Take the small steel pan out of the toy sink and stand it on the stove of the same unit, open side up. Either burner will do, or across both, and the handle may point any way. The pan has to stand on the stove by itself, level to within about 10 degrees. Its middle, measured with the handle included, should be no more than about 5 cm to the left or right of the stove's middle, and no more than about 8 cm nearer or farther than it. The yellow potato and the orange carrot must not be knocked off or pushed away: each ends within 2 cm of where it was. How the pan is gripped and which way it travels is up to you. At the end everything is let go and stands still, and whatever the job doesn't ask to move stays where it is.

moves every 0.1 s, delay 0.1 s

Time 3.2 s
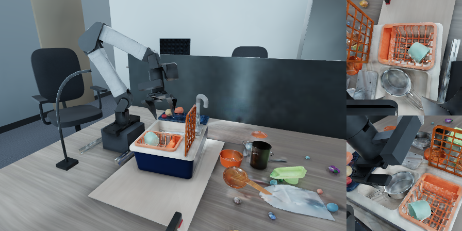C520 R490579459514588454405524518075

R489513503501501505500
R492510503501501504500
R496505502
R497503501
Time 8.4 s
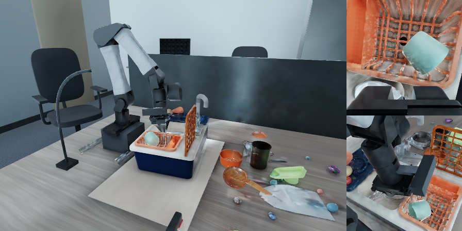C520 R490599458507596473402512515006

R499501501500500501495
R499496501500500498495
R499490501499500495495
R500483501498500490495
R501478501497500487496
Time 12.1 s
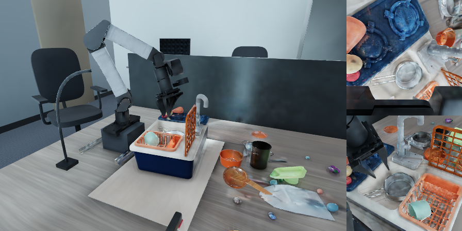C520 R492577463531593479569463438038

R494507482494460510500
R495508483503469506500
R496509488508474504500
R496511495508478504500
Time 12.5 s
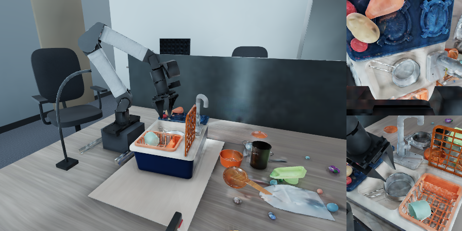C520 R491577457530594484586466462038

R497510499508481503500
R497510501509483502500
R496510499509484502500
R495509501507487502500
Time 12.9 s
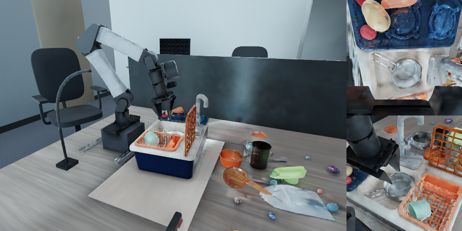C520 R491579454530596498592471474038

R495509502507488502500
R494510501507488502500
R494509501505491502500
R495508503504493502500
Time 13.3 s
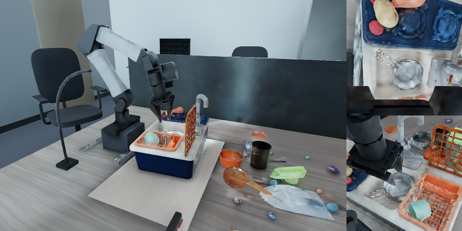C520 R491579453529596505594472481038

R495508504503496502500
R494508503502498502500
R493507502502499502500
R493507502502500503500
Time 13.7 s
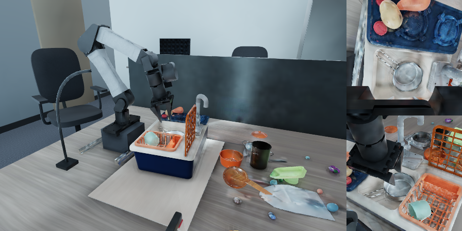C520 R491580454529595508595472485038

R494506501
R496505501
R497503500
R498501500
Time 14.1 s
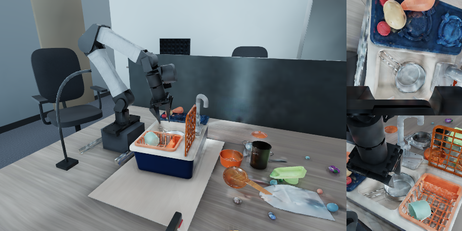C520 R490581454527596509595474485038

hold
hold
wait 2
R499506499
R498511498500499501500
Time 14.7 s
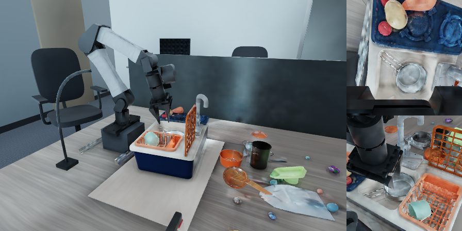C520 R489581454526596509596475484038

R498515497500498502500
R501515497
R503515498500498501500
R502515499501498501500
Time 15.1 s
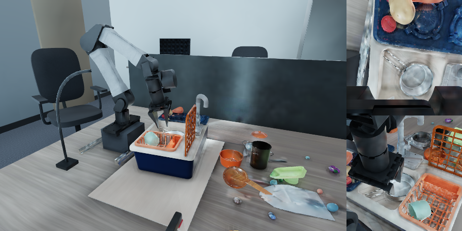C520 R488586453523597510596478485038

R502516500501498501500
R503515500501497501500
R503515501501498502500
R504515501500498502500
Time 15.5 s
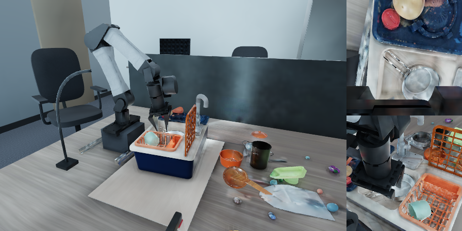C520 R487592453520597512597482486038

R504515501500499502500
R504513502500499502500
R504510502500499502500
R504505501
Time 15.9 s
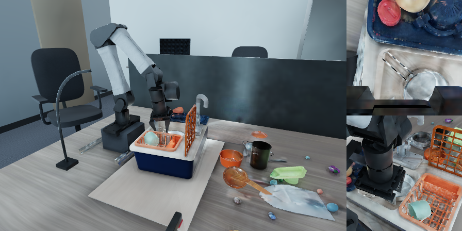C520 R487598453516598513598486486038

R505505502500499501500
R506506502
R506507502500499501500
R506507502
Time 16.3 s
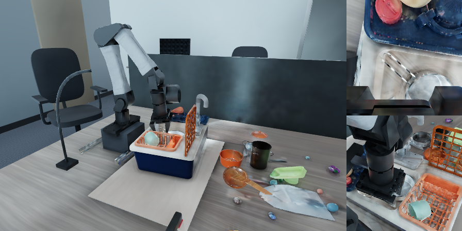C520 R487600453513598514598489487038

R506504502
R506501502
R505499502
R505499501
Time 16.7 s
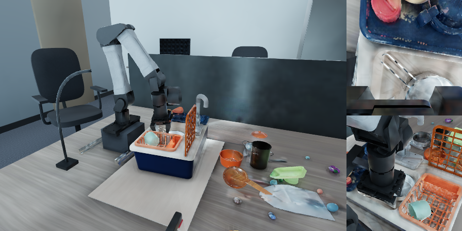C520 R487601454512598514599490487038

R505499501
R505499501
R504499501
R503500500
R502500500
hold
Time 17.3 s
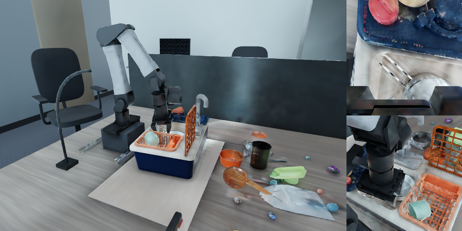C520 R489601454513598514599489487038

hold
hold
hold
R500499499500500500462
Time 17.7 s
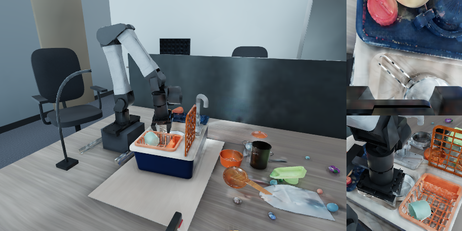C520 R489601454513598514599489487038

R500499499500500500462
R501499499500500500478
hold
R500499498
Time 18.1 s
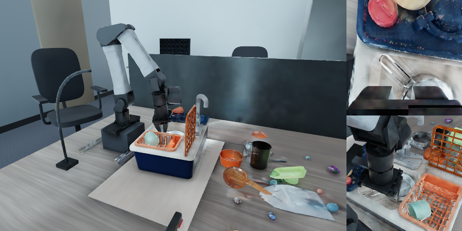C520 R489601455513598515599489487005

hold
R501495498499500499496
R501492499498500497496
R502487499498500494496
R502483499497501492496
R500482500498500492496
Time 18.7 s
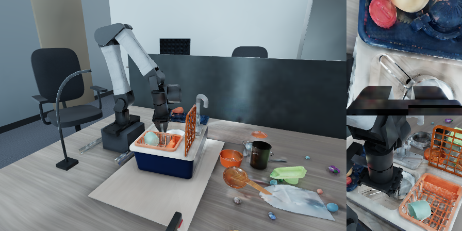C520 R490598454518597513598484487005

R499483500498500493496
R499482501498500492496
R499481501497500491496
R500477501497500489496
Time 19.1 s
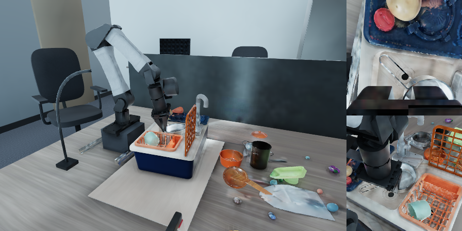C520 R490593454526596511596476488005

R500474500497500488496
R502471502498501489496
R504468504499502492496
R508465519501504499496
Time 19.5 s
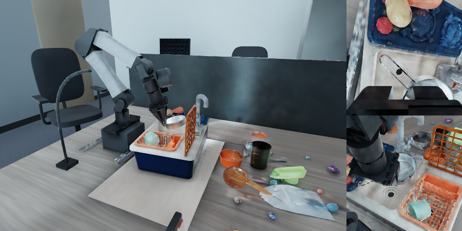C520 R489584455535593509593466488005

R516458531503507503496
R520463537504510504496
R518473536504513505496
R512482532504513506496
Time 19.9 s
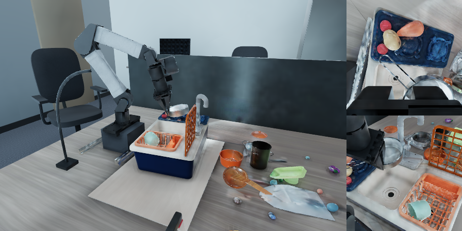C520 R494574465530595511595471489005

R515487532504513506496
R521490533504512505496
R523493533504510505496
R526499529504509504496
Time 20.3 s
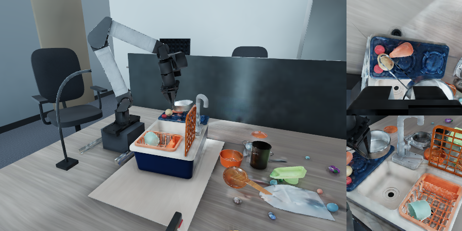C520 R500572477522597512596480480005

R527503524504508503496
R526505521503507503496
R523503519504505502496
R521502517504503500496
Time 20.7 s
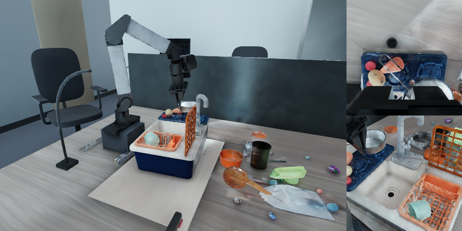C520 R507575483516598511596487473005

R519502513503502498496
R516502512503501498496
R514501511503501499496
R513500510503500499496
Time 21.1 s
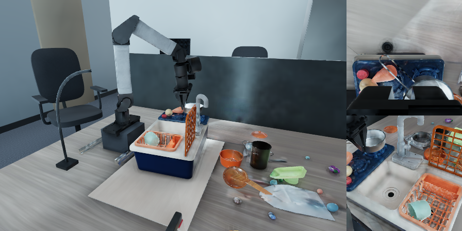C520 R511577485515598511595489471005

R514500510503500498496
R513500510503500498496
R513500510503500498496
R511499509503500498496
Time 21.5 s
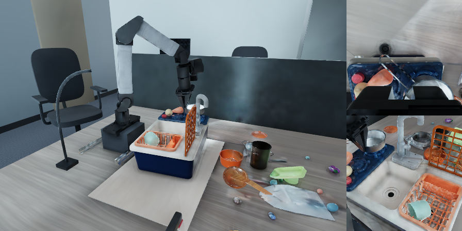C520 R514579486515598511595489470005

R509497508503500498496
R507496508503500498496
R507495508503500498496
R507496508503500498496
R507496508503500498496
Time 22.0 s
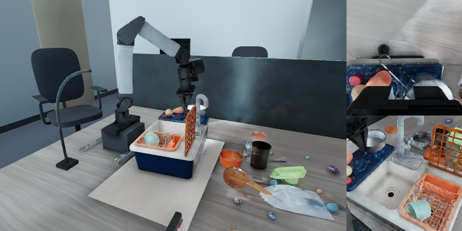C520 R515579486515598511595489470005

R505497506503499499496
R502498505
R501499503
hold
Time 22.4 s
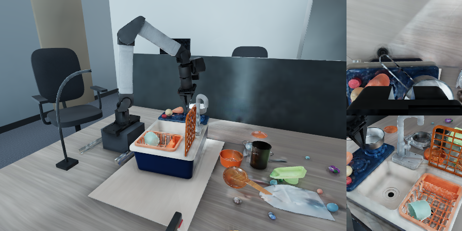C520 R516578488517598513595488470005

hold
hold
hold
R500504499499500502496
R499508498499500503496
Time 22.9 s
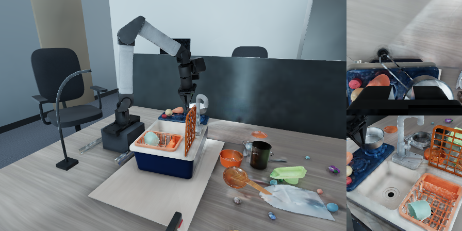C520 R517578488516598514595488470005

R499507498499501503496
R498507497499501503496
R499507497499501504496
R499507497499501503496
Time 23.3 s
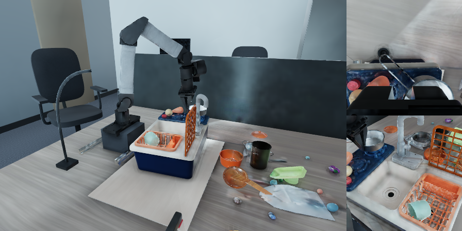C520 R517581488513598513595491470005

R499507497499501503496
R498508496499501503496
R498507497
R499504497
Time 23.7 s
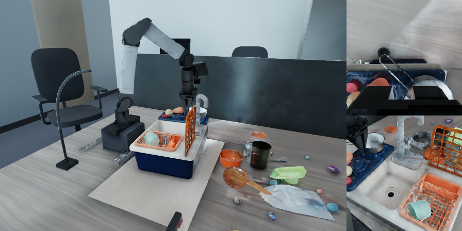C520 R516583488511599512595493470005

R499502497
R499502497
R499502497
R499502497
R499502497
R499502498
R499501498
R499501498
R499502498
R499501498
R499501498
R499501499
R499501499
R499501499
R499501499
R499501499499500501520
R499501499499500501520
R499501499499500500517
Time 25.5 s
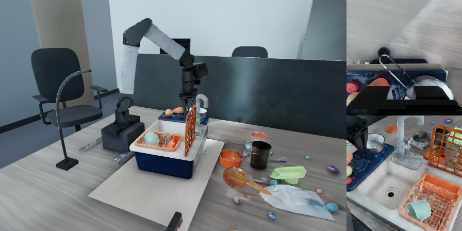C520 R516584488509599512595495470027

R500498500
R500497500
R500497500
R500497500
R500487500501500496500
R500477500502500493500
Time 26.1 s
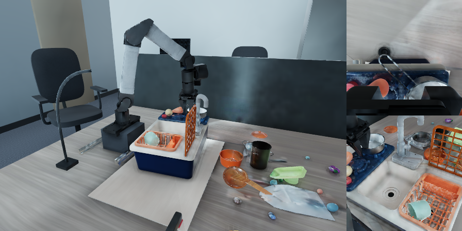C520 R516584488509599512595495470024

R500466498503500491500
R497461494503500492500
R496457489502500494500
R498451486502500495500
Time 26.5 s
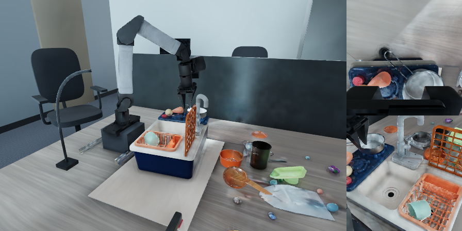C520 R514574486515598513594490468024

R505461491502499494500
R509475498502498493500
R506489501501497496500
R503494501501498498500
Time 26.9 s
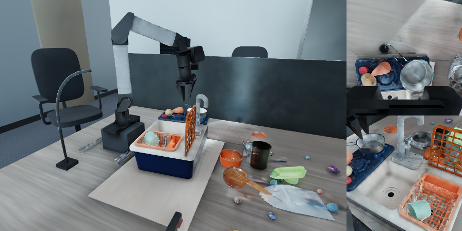C520 R515566483519597514594487468024

R502494502
R502494501
R502494501
R502494502
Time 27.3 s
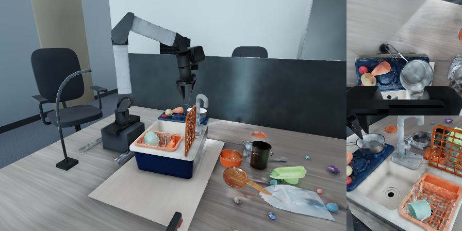C520 R515566483519597514594486469024

R502495502
R501497501
hold
hold
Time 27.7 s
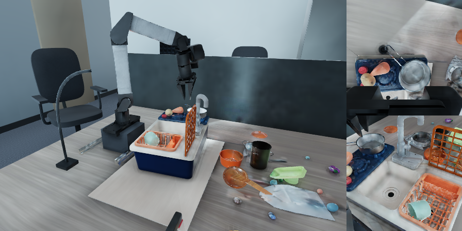C520 R515564484520597515594485469024

hold
hold
hold
hold
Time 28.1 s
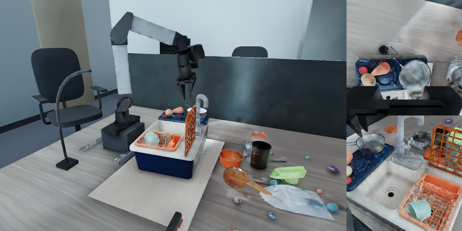C520 R515564484520597515594485469024

hold
hold
hold
hold
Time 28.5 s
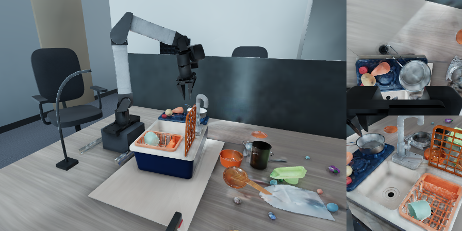C520 R515564484520597515594485469024

hold
hold
hold
hold
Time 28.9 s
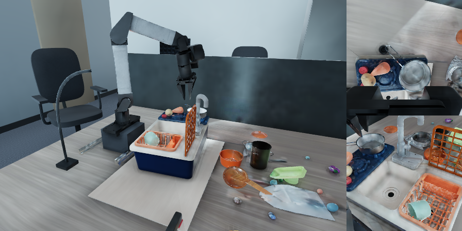C520 R515564484520597515594485469024

done
